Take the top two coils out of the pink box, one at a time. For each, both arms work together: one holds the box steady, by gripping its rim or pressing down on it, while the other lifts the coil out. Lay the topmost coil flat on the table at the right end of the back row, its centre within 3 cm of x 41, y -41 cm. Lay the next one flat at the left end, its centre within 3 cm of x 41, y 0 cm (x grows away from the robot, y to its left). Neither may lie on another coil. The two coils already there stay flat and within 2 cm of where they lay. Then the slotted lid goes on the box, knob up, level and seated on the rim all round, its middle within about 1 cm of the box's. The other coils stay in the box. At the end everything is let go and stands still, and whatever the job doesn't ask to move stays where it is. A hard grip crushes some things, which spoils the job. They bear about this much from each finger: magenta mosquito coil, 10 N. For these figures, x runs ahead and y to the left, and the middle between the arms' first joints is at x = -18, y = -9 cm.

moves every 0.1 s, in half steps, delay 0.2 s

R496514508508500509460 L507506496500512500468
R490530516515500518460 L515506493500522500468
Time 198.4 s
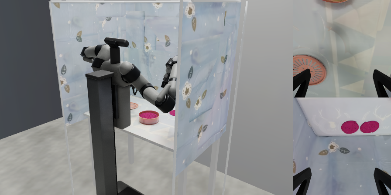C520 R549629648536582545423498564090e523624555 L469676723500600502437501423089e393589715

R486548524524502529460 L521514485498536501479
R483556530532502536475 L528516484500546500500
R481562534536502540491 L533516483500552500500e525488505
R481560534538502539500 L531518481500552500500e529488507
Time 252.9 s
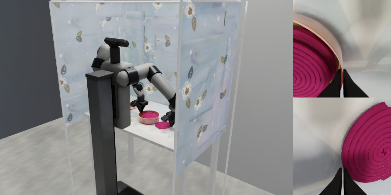C520 R544714671486597520438476575003e543633584 L490705712501600499424501565003e417605722

R494490500509500508500
R494490500509498508500
R494490500508498509500
R494492500506498508500
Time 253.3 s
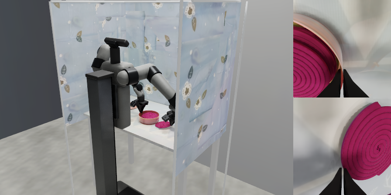C520 R544712671480594526440467573003e543632582 L490705712501600499424501565003e417604722

R496496498
R496498498
hold
hold
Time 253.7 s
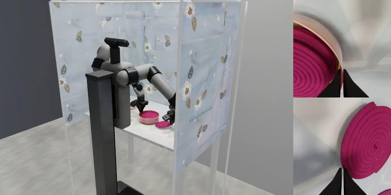C520 R544711672478593530440463571003e543632582 L489705712501600499424501565003e417604722

R500500500500500500500
hold
hold
hold
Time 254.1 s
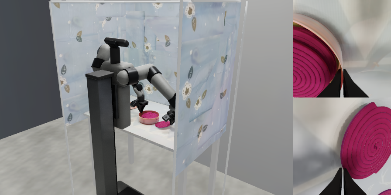C520 R544711671477593530440463571003e542632582 L489705712501600499424501565003e417604722

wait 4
R498498501503500503500
R497498503507500505500
R496496501509502508500
R496496498511502509500
R495496497511502509500
R496496498512500511500
R495496497512500511500
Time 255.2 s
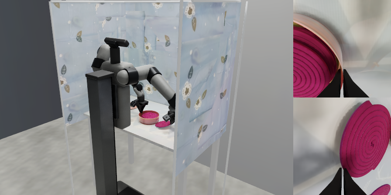C520 R544710672474590536443456570002e542632580 L489705712501600499424501565003e417604722

R495498497513502513500
R496498495513502513500
R495498494512502511500
R496498495511502509500
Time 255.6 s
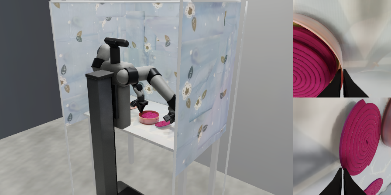C520 R544708673468584545448445565002e541633579 L489705712501600499424501565003e417604722

R496500495511500509500
R496500495509500508500
R498502494505500506500
R499502496
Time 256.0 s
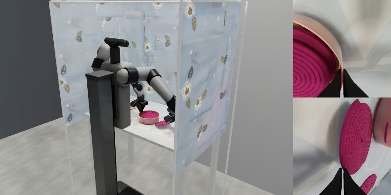C520 R543707673463577552452437561002e540634578 L489705712501600499424501565003e417604722

R499504496e493510498
R500504497e495508497
R496506495
R500500500
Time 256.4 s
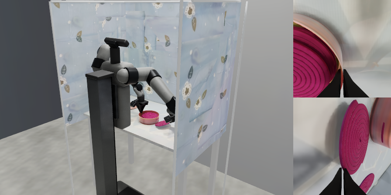C520 R543707673462575554454434560002e539635577 L489705712501600499424501565003e417604722

hold
hold
hold
hold
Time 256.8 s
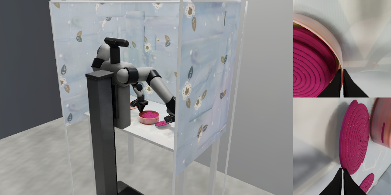C520 R543707673462575553454434560002e539636577 L489705712501600499424501565003e417604722

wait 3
R497500500504500502500
R497498500507502505500
R498498501509502508500
R498498501511502507500
R498496501512502508500
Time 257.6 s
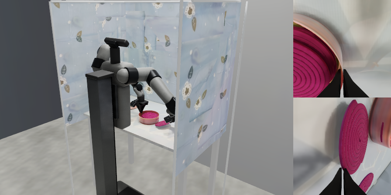C520 R543707673460573556456432558002e538637577 L489705712501600499424501565003e417604722

R497496500513502510500
R498496501513504510500
R497498500513504510500
R499498498513504510500
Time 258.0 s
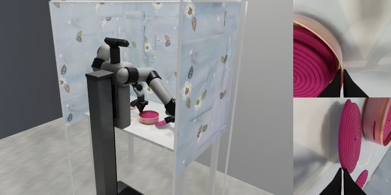C520 R543706673457566561460425553002e537638577 L489705712501600499424501565003e417604722

R499498498513502510500
R499498498512502508500
R499498498511502507500e476530499
R499500498509502505500e476532499
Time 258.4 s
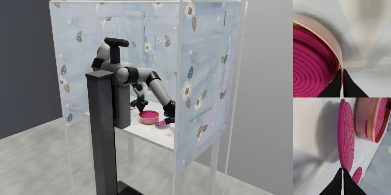C520 R542705674454557568467418547002e535641576 L489705712501600499424501565003e417604722

R497504500508502506500
hold
R500502497
hold
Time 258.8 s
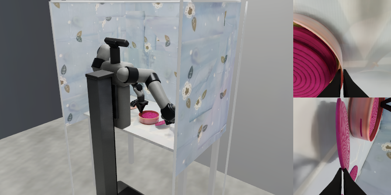C520 R542704674453551572471414542002e532645577 L489705712501600499424501565003e417604722

hold
R500500500
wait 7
R500498500501500502521
R500496500503500500521
R498494501504500502513
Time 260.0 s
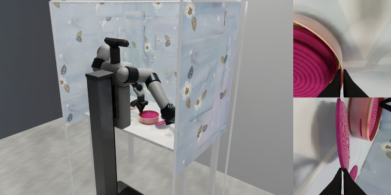C520 R542704674453551572471414542011e532646577 L489705712501600499424501565003e417604722

R498494501e483520501
R500494500504500502500e478526502
R496496501505500503500
R498498501505500503500
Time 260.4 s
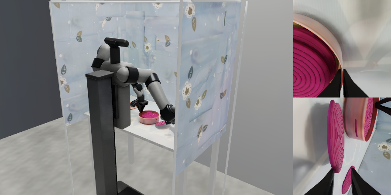C520 R541702674451547573473412539023e531647577 L489705712501600499424501565003e417604722

R496496501505502503500
R496494501505500503500e480522504
R496494501e477524506
R496498501504500502500
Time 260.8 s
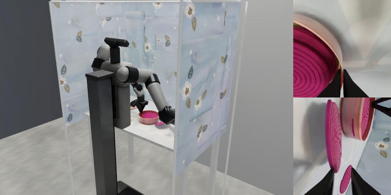C520 R541701675450544575475410537024e529650578 L489705712501600499424501565003e417604722

R496502498
R497504497
R497504497
R499504496
